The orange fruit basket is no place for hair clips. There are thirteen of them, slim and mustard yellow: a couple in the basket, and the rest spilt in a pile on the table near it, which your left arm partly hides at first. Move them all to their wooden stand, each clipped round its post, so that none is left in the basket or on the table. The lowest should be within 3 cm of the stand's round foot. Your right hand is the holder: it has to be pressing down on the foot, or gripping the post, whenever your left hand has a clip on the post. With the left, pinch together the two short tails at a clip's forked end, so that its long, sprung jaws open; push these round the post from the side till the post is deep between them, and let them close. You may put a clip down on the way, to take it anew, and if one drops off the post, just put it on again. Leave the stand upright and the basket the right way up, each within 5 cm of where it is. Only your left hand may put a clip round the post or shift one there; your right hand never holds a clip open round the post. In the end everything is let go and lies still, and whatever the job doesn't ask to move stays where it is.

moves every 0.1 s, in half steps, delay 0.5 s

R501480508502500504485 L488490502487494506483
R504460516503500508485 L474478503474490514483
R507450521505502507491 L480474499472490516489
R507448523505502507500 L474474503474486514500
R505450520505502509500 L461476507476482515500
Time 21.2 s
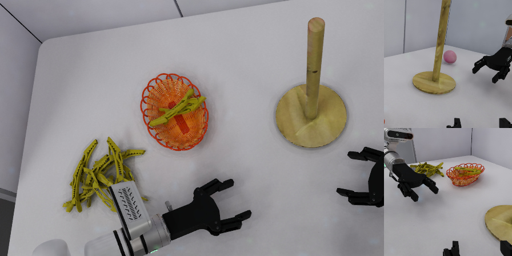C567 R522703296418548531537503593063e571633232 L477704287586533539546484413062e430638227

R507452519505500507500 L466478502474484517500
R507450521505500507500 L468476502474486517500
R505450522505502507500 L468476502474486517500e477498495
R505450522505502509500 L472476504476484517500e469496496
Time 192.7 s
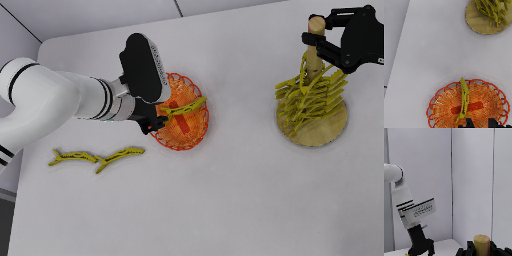C567 R508636330409509541541500591021e573626245 L443687326517595527521523405028e401601258

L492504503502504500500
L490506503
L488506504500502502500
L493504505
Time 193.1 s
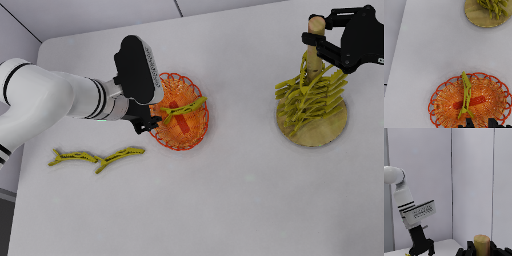C567 R508636330409509541541500591021e573626245 L439688327516595527518524405028e401601258

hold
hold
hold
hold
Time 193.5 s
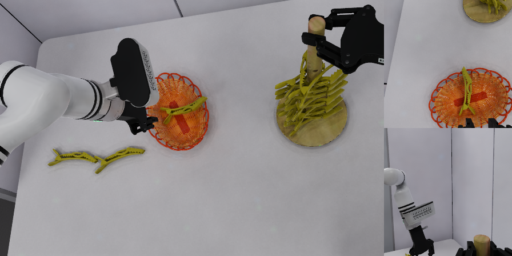C567 R508636330409509541541500591021e573626245 L437690327516595527516524404028e401602258

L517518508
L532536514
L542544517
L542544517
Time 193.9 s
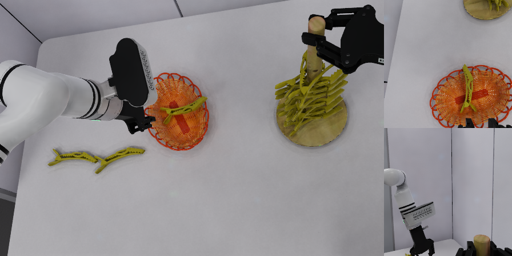C567 R508636330409509541541500591021e573626245 L436690328516595527515525404028e402602258

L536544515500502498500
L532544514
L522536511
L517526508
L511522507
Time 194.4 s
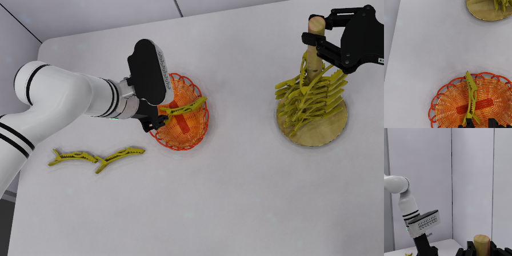C567 R508636330409509541541500591021e573626245 L442697330515595527515525404028e408605261

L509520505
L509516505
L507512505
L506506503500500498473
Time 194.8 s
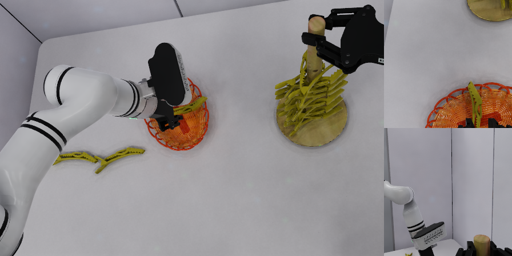C567 R508636330409509541541500591021e573626245 L446706333516595527514524404028e416609263

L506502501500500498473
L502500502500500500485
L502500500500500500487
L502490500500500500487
